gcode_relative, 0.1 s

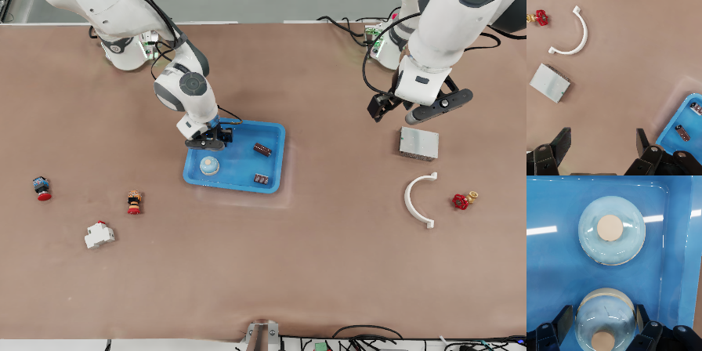R 378 -165 14, 0 0 -100, -4 -100 0, 71. L 476 316 394, -2 4 -100, 40 -91 -5, 72. Camera 865 29 1044, -33 -2 -94, -1 100 -1

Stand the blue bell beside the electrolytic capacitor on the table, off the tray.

T1 G91 G1 X0.0 Y0.0 Z0.0 A0.0 B0.0 C0.0 S30.7
T2 G91 G1 X-1.8 Y-9.1 Z-7.4 A0.0 B-0.1 C1.3 S66.3
